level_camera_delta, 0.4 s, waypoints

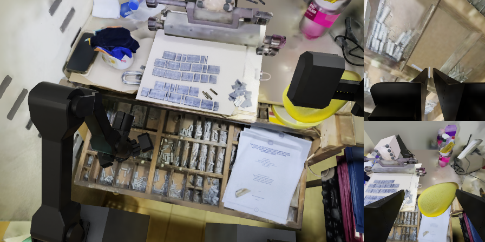R 233 272 197, 10 60 79, 99 1 -13, 86. L -186 826 232, 7 98 16, 93 -12 34, 9. Camera 614, 0 92 40, 100 0 0

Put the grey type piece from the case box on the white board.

R500500500500500500501 L501508502500500500501
